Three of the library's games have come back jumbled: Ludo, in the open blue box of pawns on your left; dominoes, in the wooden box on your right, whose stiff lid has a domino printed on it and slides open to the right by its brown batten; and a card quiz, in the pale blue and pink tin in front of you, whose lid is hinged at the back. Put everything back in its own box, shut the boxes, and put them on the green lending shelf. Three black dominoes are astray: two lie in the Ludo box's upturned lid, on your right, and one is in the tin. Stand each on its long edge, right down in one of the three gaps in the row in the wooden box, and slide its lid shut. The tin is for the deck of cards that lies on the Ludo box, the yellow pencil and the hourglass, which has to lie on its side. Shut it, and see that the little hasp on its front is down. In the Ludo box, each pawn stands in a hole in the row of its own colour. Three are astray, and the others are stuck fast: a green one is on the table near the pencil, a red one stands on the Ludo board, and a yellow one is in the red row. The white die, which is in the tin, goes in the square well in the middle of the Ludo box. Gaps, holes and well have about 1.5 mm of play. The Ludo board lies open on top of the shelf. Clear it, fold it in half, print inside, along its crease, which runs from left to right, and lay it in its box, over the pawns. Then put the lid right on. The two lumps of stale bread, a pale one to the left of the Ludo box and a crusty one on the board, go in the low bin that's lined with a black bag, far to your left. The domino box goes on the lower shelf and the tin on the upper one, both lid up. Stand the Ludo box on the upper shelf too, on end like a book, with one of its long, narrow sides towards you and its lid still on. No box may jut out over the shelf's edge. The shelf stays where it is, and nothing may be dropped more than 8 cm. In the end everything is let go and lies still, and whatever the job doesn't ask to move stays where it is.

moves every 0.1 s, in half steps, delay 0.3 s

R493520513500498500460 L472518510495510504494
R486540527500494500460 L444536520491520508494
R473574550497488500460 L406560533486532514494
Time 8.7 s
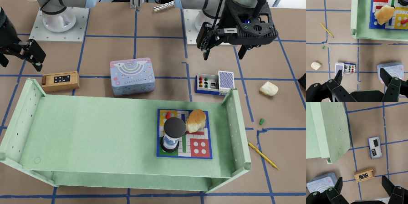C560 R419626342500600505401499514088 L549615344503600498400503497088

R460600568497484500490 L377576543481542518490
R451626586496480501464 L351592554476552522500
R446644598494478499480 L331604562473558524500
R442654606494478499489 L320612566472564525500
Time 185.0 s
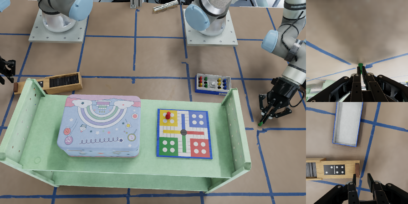C560 R371684371500600500402500478030 L615699338460571442583500444008

L500502500500500500510
hold
hold
hold
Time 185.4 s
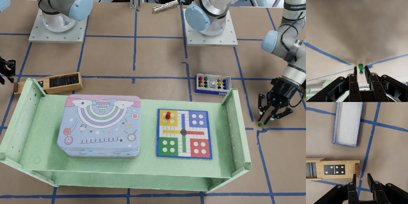C560 R371684371500600500402500478030 L615700338460571441583500444022

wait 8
L509478511
L516460523
L514454517524484491505
L506456508549468484505
L499466496577450474505
L494470487594438467505
L492474483599434464500
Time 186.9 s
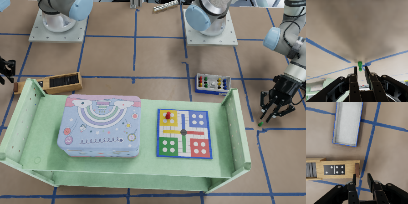C560 R371684371500600500402500478030 L616697340462572443584501445022

L492472483598432462500
L493474485583442466500
L491476486570452469500
L494484492548468479500
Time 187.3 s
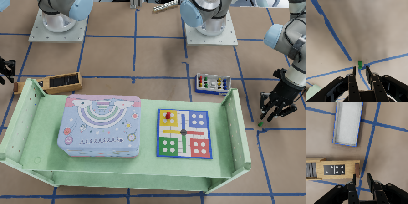C560 R371684371500600500402500478030 L615694339481593467594508467027

L495490494530480486500
L497494497517490492500
L499496498507494497500
hold
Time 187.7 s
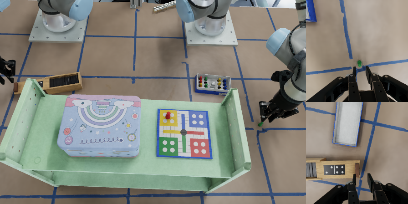C560 R371684371500600500402500478030 L615692337497600495599502489027

hold
hold
hold
hold
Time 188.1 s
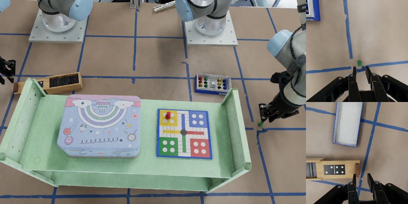C560 R371684371500600500402500478030 L614691337500600500600500493027

hold
L497518497
L496534495
L496544495
L495548497
L496540498
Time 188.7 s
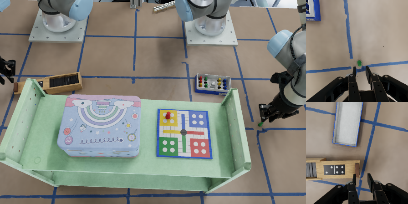C560 R371684371500600500402500478030 L614691337500600500600500493027

L497530500
L498520501
L498512501
L498508501500500500474
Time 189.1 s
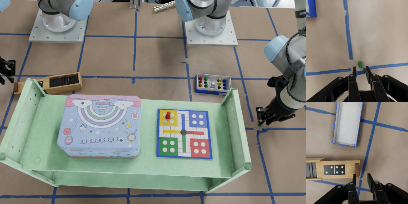C560 R371684371500600500402500478030 L614696336500600500600500493027

L498504501500500500474
L498502501500500500474
hold
L500500500500500500484
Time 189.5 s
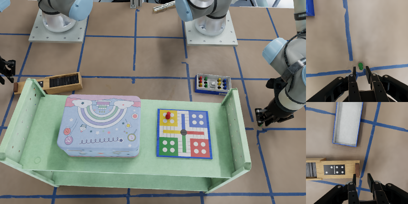C560 R371684371500600500402500478030 L614698336500600500600500493027

L500500500500500500492
L500500500500500500492
L500500500500500500492
hold
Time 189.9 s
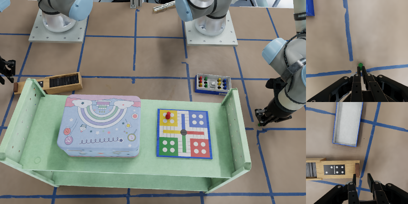C560 R371684371500600500402500478030 L614698336500600500600500493009

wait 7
L494478505
L489456512
L454442545
L421434574
L389436605
L366438627
L354446641
L348454649
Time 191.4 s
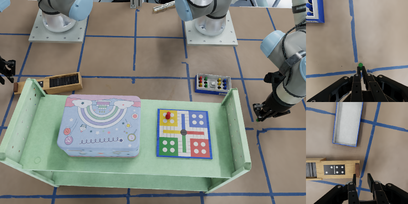C560 R371684371500600500402500478030 L609693341500600500600500493009

L343466653
L342476654
L346484650
L352490645
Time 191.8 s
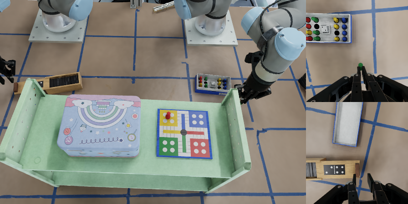C560 R371684371500600500402500478030 L592686357500600500600500493009

L384510614
L416528586
L449528554
L471522531
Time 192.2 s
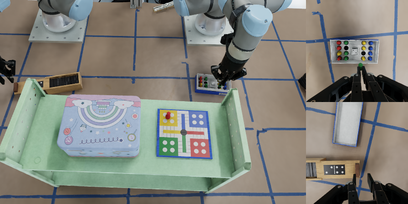C560 R371684371500600500402500478030 L573684374500600500600500493009

L486512514
L492504506
hold
hold
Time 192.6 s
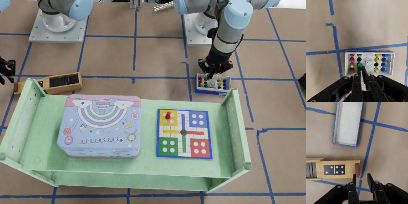C560 R371684371500600500402500478030 L565687383500600500600500493009

hold
hold
hold
hold
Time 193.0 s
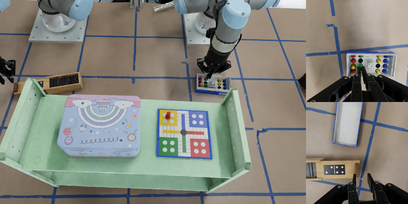C560 R371684371500600500402500478030 L564688383500600500600500493009

hold
L503516503496500501492
L504530505492502499492
L505532506477502500492
L503530507463502502492
L502524509454500504492
L502516509446500503492
L501512507446500503492
L499508508447500504492
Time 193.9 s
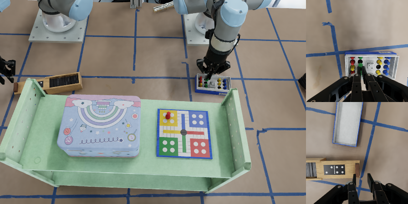C560 R371684371500600500402500478030 L565691384500600492600500492009

L499510506461500503492
L499514506474500503492
L500514503486500501492
L500516503493500501492
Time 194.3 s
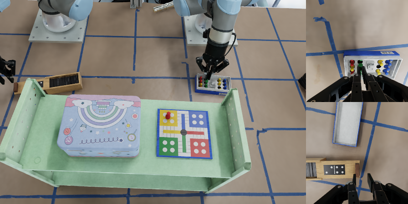C560 R371684371500600500402500478030 L565693385498595470600500493009

L500514503
L500510503
L500508503
L498506504
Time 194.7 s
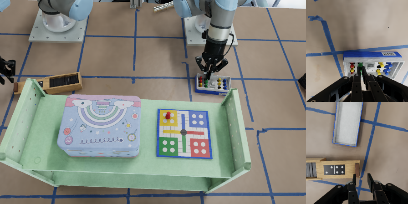C560 R371684371500600500402500478030 L565694385497592462600500493009

L499504506
L499504506
L499502506
L501502504
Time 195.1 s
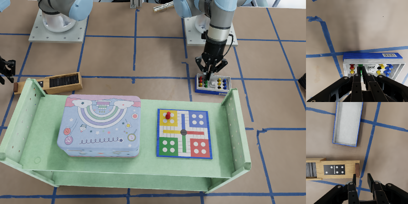C560 R371684371500600500402500478030 L565695385497592461600500493009

L500502500514500499492
L499502496532500498492
L499502493546500496492
L500502490553500496492
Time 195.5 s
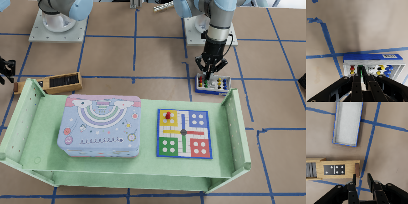C560 R371684371500600500402500478030 L565695386497592462600500493009

L498502491560500495492
L498502491560500495492
L498502494547500495492
L499502496533500496492
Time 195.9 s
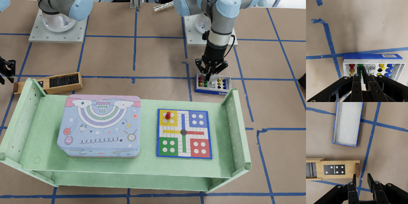C560 R371684371500600500402500478030 L565696385498597477600500493009

L499502498519500498492
L499502498510500500492
L500502500506500501514
L500502500503500500509
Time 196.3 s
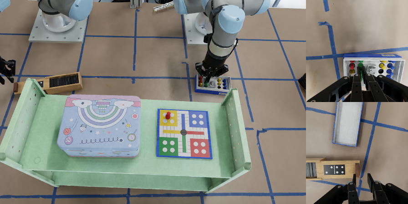C560 R371684371500600500402500478030 L565696384500600497600500493009

L500500500501500502509
L500500500500500500509
L500500500500500500506
hold
